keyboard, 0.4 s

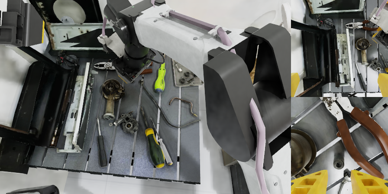R -65 502 340, -20 97 17, 65 0 76, 25. L -244 245 251, 6 89 46, 99 -2 -11, 94. Camera 555, -4 89 46, 100 5 0

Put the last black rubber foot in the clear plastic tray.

R> a2 f14 s1 x1
